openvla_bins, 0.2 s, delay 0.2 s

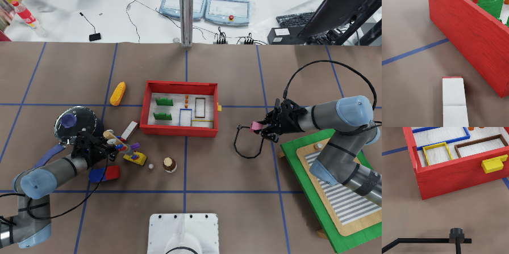R 270 3 715, -49 14 86, 35 -87 34, 35. L -318 62 763, 35 -32 88, 86 48 -17, 41. Camera 788, 1 -36 -93

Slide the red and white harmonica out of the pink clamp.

129 129 132 129 128 129 0 128 128 128 128 128 128 120
